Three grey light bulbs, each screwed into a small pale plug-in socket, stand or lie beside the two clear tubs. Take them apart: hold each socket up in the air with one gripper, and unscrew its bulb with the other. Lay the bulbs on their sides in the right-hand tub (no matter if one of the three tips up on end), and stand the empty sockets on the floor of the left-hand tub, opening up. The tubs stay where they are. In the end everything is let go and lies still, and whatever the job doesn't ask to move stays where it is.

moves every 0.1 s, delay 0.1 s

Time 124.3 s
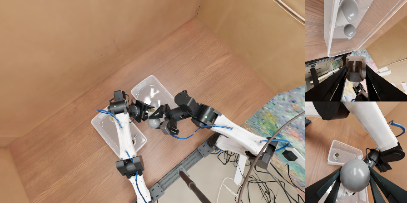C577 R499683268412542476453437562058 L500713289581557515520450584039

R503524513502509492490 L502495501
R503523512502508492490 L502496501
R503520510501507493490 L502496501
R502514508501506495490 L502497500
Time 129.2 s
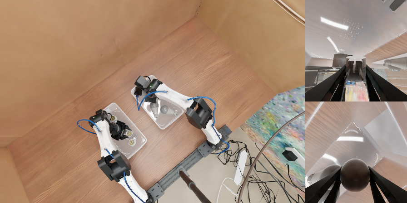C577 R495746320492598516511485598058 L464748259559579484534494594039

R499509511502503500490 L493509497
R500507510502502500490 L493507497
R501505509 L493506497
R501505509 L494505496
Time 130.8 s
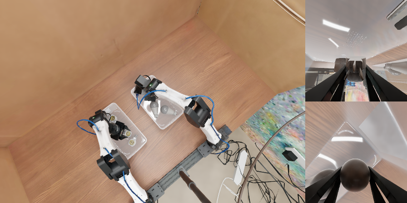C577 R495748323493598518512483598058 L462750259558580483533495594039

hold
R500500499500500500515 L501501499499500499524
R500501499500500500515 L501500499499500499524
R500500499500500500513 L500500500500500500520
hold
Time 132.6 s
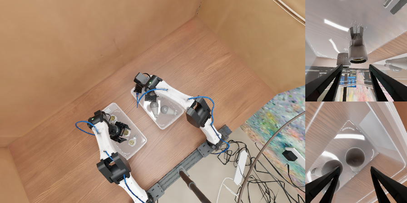C577 R497736321497599514512486598071 L461739258553584489535490593061

R493444506503501504500 L500436502513489507500
R493456506503501505500 L502449503509486502500
R497480503 L504469503505489499500
R498495502 L504481502504493499500
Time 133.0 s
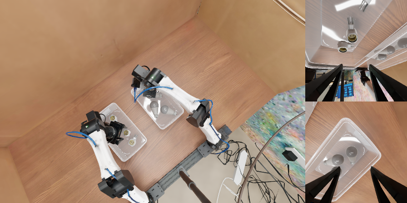C577 R494718323492598518513483598071 L461724259548588503526483595061

R500503500 L503485502504496499500
R500504499 L503485502504498500500
R500502499 L502486502505498500500
R500502499 L502486502505499501500
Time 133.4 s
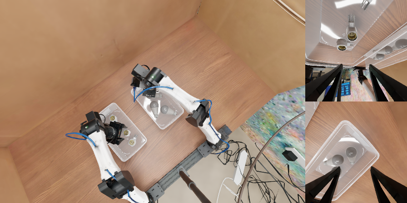C577 R494718323492598518513483598071 L461723259549587503524483596061

L501487502504499501500
L501492502
L500498501
hold
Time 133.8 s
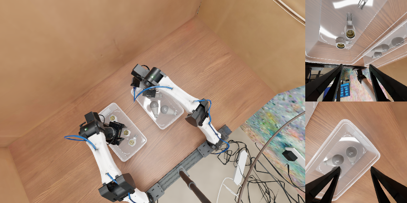C577 R494719323493598518513483598071 L462720259549587507523480595061

hold
hold
hold
hold
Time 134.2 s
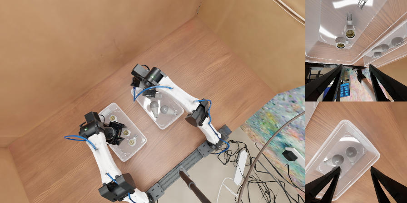C577 R494719323493598518513483598071 L462720259549587507523480595061

hold
hold
hold
hold
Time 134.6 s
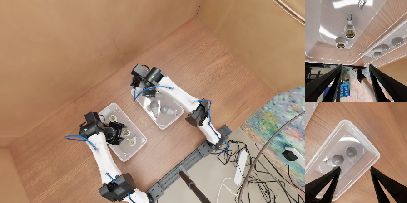C577 R494719323493598518513483598071 L462720259549587507523480595061

hold
hold
hold
hold
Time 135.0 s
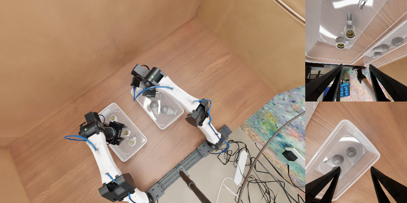C577 R494719323493598518513483598071 L462720259549587507523480595061

done
